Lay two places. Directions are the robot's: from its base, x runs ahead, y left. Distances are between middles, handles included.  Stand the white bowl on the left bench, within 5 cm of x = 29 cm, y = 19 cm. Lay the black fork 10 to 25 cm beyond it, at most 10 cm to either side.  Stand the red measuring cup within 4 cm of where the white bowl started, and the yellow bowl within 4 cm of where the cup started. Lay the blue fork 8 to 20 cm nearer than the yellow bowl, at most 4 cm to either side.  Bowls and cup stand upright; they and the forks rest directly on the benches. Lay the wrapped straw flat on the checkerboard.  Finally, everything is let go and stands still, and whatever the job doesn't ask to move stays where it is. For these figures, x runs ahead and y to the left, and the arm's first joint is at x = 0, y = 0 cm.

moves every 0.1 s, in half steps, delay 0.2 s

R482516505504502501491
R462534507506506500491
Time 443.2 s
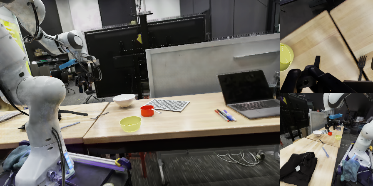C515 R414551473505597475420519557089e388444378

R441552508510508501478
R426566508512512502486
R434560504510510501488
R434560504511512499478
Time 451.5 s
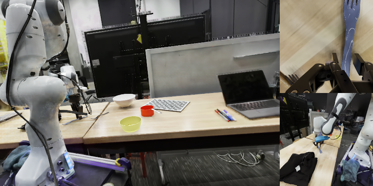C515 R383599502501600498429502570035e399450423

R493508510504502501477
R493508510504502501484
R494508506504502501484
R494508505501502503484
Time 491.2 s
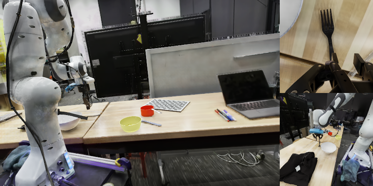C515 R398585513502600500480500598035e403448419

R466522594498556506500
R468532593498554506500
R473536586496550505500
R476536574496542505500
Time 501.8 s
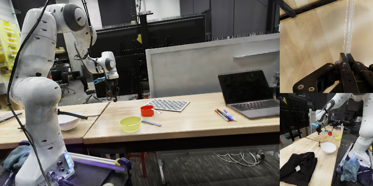C515 R444584531500600500539500592007e419458431

R582502493
R591504491
R578504493
R582506493
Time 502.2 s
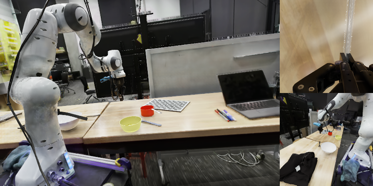C515 R457583529500600501539499592007e422458431

R584506493
R592506494
R580504494
R582506494
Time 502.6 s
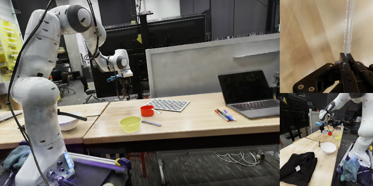C515 R469583528501600501539499592007e426460431

R584506493
R593506492
R580506494
R582508494
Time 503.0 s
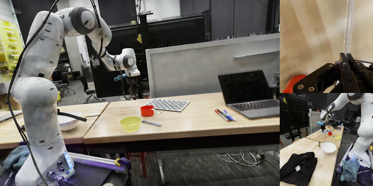C515 R480583526501600501539498592007e429462432

R586510494
R592510494
R580508494
R583510495
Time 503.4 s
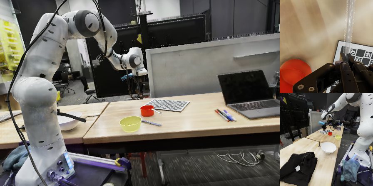C515 R494583525501600501539498592007e434466433

R586510494
R594512494e550554516
R582512494e544550514
R584518493
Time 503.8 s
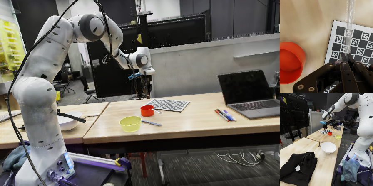C515 R504584524501600501539499592007e438470434

R585524496496496501494
R576524497496496501494
R568536496494496500493
R558542497494498500493
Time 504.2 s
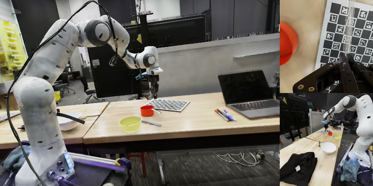C515 R518585522500600502539498592007e445476435

R547544498494498500493
R532544498494498500493
R522540497492496499494
R512534495492496499493
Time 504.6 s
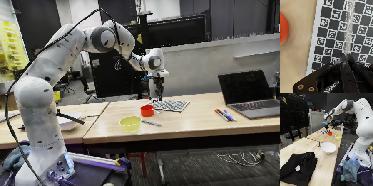C515 R525590522500600502539498592007e449483436

R509528497492496498494
R508520494492498498494
R508518494492498498493
R508518494493498496493
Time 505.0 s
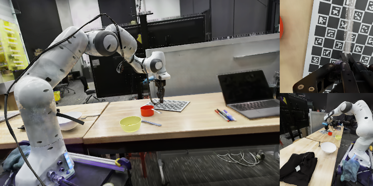C515 R526594522499600502539498592007e451486437

R508520494493498496493
R508522494493498496493
R508520496493498496494
R509518497495498496493
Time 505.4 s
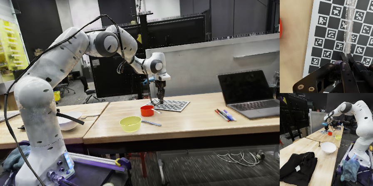C515 R526595522498600502539499592007e451487438

R509514497495498494524
R511510497495498494524
R511510497495498494524
R509510497495498494516
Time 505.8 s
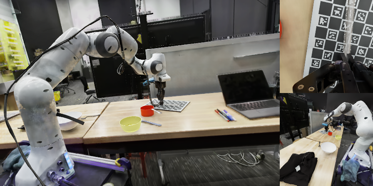C515 R526597522498600502539499592011e452488438

R509508497495498496507
R507506498
R504504499
hold
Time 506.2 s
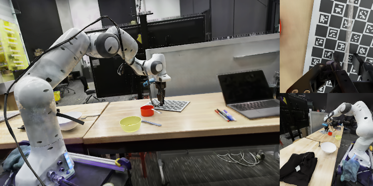C515 R527598521499600501538500592031e452488438

hold
hold
R499498497
R497498497
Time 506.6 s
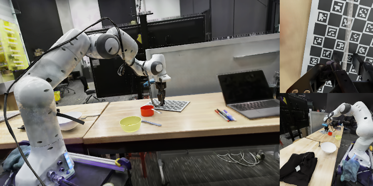C515 R528598522500600500538500593031e452489439

R497498497
R497498497
hold
hold
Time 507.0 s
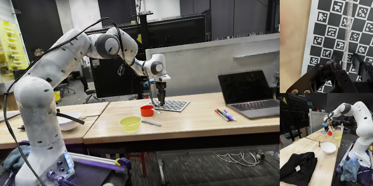C515 R528598522500600500538500592031e452489439

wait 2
R498474499
R498450499
R487430494500488500500
R475418486500476500500
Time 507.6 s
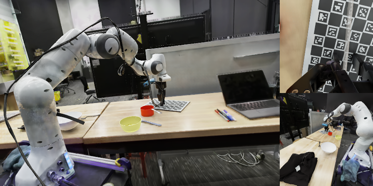C515 R528597522500600499538501592031e452489439

R455426475498462499500
R436438463497454501500
R421454452497448503505
R413464443497446503505
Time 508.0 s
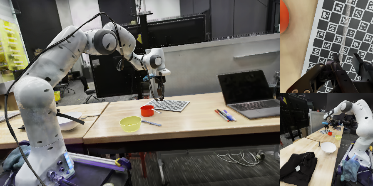C515 R528588522501600499532501595031e450485438

R411470438499444502507
R411474436501444503500
R411476436502444501500
R411478436503444499500
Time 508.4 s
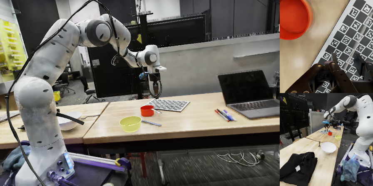C515 R517582517500600496505504600037e445474433

R411482438503444499500
R414484441503446499500
R434488452503460499500
R444494457503464497500
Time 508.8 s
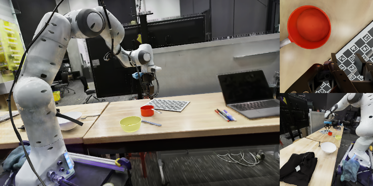C515 R506580510500600494480506598038e440465427

R453500462505466497500
R458502466505468497500
R464502470505472497500
R472498476505478497500
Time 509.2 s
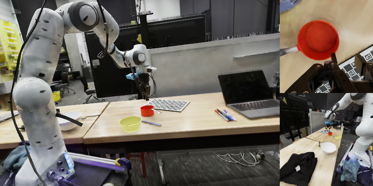C515 R499580505500600493464506593038e435460423

R480502483505484497500
R487504488506490495500
R492510491508492496500
R494512492507492498500
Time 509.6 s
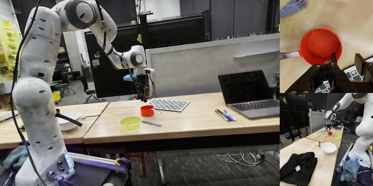C515 R495582502500600493457507590038e433459422

R496514492505494497500
R497510495505494497500
R496506499507494498500
R497504501507494498500
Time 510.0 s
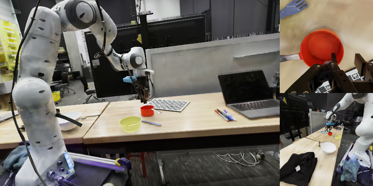C515 R495584501501600493456507590038e434459421

R497502501507494498500
R497502501507494498500
R497500501507494498500
R498500499504496499500
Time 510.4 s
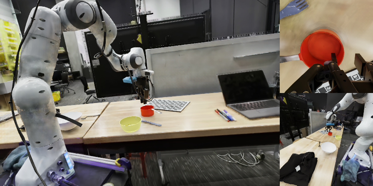C515 R495584501501600493456506589038e434459421

R497498497
R497494497
R499494497
R499494497
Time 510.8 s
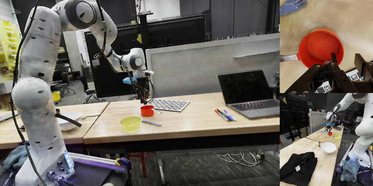C515 R495585502501600496454505589038e434458421

R498496499
hold
hold
hold
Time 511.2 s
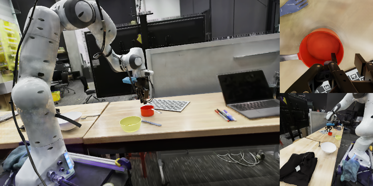C515 R494584501502600496454505588038e433458420

hold
R501524498
R501548498
R503558499503500499500
R506564500
R510554501
R510542501
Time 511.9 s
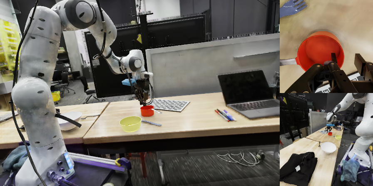C515 R493588501502600496453504588038e434459421

R511526504499504497461
R511518504499504497461
R511512504499504497464
R511510506499504497473
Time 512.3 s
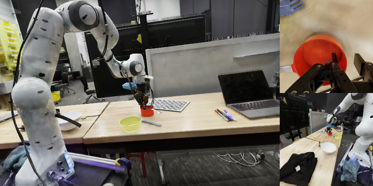C515 R493593500502600497452504588032e436460422

R511510506501504498482
R511510506501504498491
R509510505500504500494
R507510504498502499494
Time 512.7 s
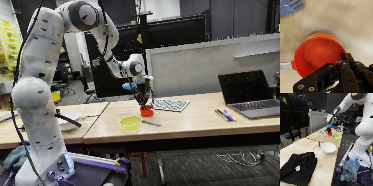C515 R493593500502600497453504588006e436460422

R507510504498500499494
R505510504
R503510503
R502510501
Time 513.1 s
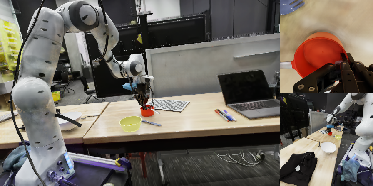C515 R494593501503600497454504589006e436461422

R500510500
R498488499
R498466499
R498434499
R497400497
R493406496
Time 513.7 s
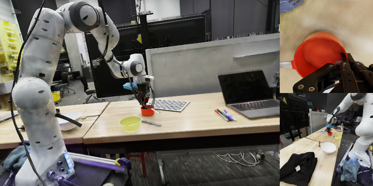C515 R495593501503600497454504589006e436461422

R485422493
R478448491
R476466490500498506494
R476474490500498506494
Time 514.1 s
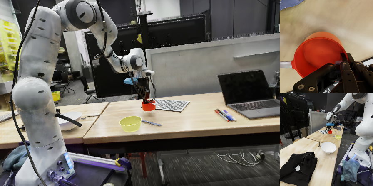C515 R498585502505600496455506589006e434459421

R480476491
R486480491
R490488491
R496496492
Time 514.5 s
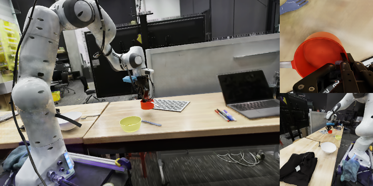C515 R495582502503600496454505589006e433457420

R499500496
hold
R501504503
R503502505
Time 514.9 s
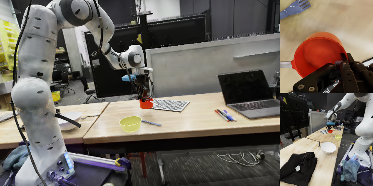C515 R494581500502600496454505589006e431456419

R503502505
R503502505
R503502505
R503502505
R503502505
R503502505
R488498525
R473494544
R458494566
R449496580
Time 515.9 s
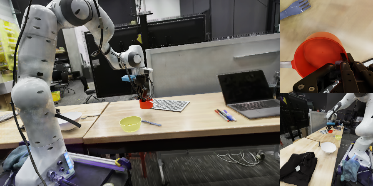C515 R493580501502600496454504588006e431456419

R453500575
R456504574
R456504572
R457504577496504501494
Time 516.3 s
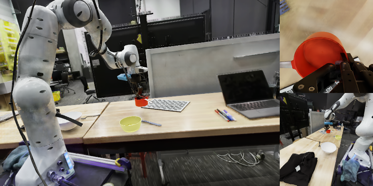C515 R485579512503600499453502588006e430457422

R465506564494502500494
R465506564494502498494
R464508568492502498494
R459508575492504498494
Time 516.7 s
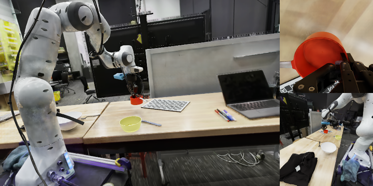C515 R477579522501600499453501588006e430459426

R467508565492504498494
R466510567494504498494
R467512569495504496494
R461512576493504496494
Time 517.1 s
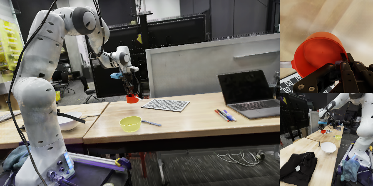C515 R470579532501600499453501588006e430462431

R469512564493502496494
R466512569493502496494
R465514571493504496494
R461516578493504496494
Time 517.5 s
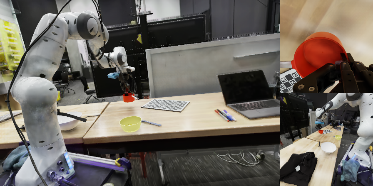C515 R463579542501600499452501588006e429466437

R469516566495504496494
R468524568495504496494
R471530566493504496494
R474532563493504496494
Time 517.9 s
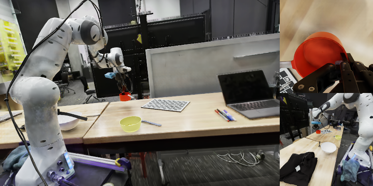C515 R456579551501600499452501588006e428470442

R479544552493504496494
R490552539494504494494
R500554527494504494494
R507546517494504494494
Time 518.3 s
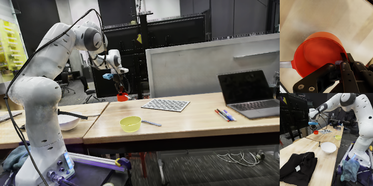C515 R450582560500600499452501588006e428477448

R512540510494504494494
R513534506494504492494
R514532502494504492494
R514532502496502492494
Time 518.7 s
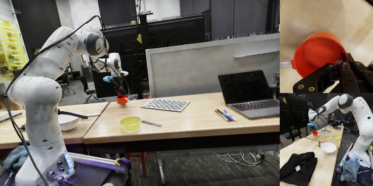C515 R448588563499600498453501588006e428482452

R514530502497502491494
R514528502497502491494
R513528504497502491494
R513524504497502491494
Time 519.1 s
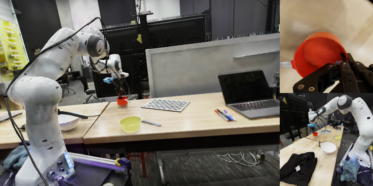C515 R448591563498600498453501588006e429483453

R513522506499504491494
R513520506499504491534
R513518504499504491534
R513516504499502491533
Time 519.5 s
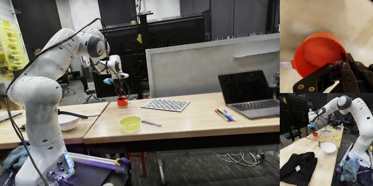C515 R448592562499600497453502588006e429484453

R513516504497502491524
R510516503498502493516
R505512504499502496507
R503506503
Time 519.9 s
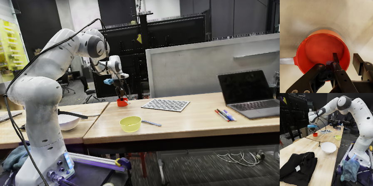C515 R449593563501600497453503588036e428485454

hold
hold
hold
hold
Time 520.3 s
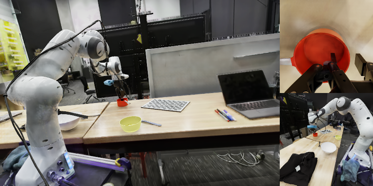C515 R449594563502600497454504589040e428486455

hold
R499500497
R499500496
R499500496
R499500497
R499500497
R499500497
R499500496
R499500497
R499500497
R499500496
R499500496
R499500497
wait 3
R496474499
R496448499
R497416489
R500390475496500501500
R503402444
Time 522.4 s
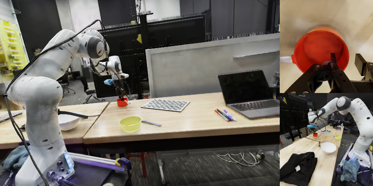C515 R450593564503600497454504589040e428485454

R505424418494500500500
R505450397494498500500
R502470406493498502500
R501480404
